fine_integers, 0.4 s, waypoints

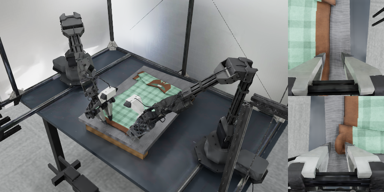R -208 -155 117, -15 51 -85, 99 7 -13, 25. L -216 -5 115, 1 -52 -85, -99 -9 5, 28. Camera -827 -729 989, 60 50 -62, 64 -77 0
-20769,-15521,11742,-18218,-18948,-3785,2461,-21562,-550,11516,20053,-18001,5150,2837

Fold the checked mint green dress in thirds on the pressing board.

-20169,-16180,13662,-18149,-19016,-3677,2622,-21434,271,13343,20004,-18093,5171,2822
